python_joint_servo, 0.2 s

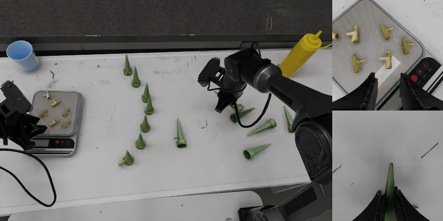R joints 11 104 -65 -13 52 -31, 349 -266 78, 14 -15 -98, 76 -61 20, 12. L joints 21 86 -36 -48 46 102, 282 272 82, 35 -43 -83, -77 -63 0, 26. Camera 2 5 718, 44 -11 -89, -8 -99 9
right.servo_j([0.193, 1.811, -1.136, -0.219, 0.907, -0.541])
right.gripper.move(0.012)
left.servo_j([0.361, 1.500, -0.636, -0.832, 0.805, 1.772])
left.gripper.move(0.026)

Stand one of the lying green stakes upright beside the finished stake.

right.servo_j([0.112, 1.716, -0.989, -0.184, 0.506, -0.462])
right.gripper.move(0.000)
left.gripper.move(0.025)
